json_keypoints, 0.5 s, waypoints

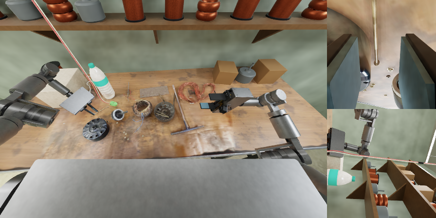R 367 -188 274, -12 98 16, -15 -18 97, 68. L 456 457 64, -24 -55 -80, 90 -43 3, 21. Base. Head 0 54. Camera 77 1 633, 58 1 -82, 0 -100 -1
{"right": {"points": [381.5, -305.1, 255.1, 374.1, -179.7, 231.8, 360.5, -195.3, 316.9]}, "left": {"points": [483.8, 522.7, 160.6, 473.9, 447.8, 65.1, 437.1, 465.6, 63.7]}, "base": [0.0, 0.0, 0.000], "head": [0.000, 0.949]}

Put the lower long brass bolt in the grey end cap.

{"right": {"points": [381.6, -305.2, 255.1, 374.1, -179.8, 231.8, 360.6, -195.4, 316.9]}, "left": {"points": [486.0, 521.5, 155.3, 474.6, 448.9, 58.4, 439.0, 465.9, 57.8]}, "base": [0.0, 0.1, 0.000], "head": [0.000, 0.948]}
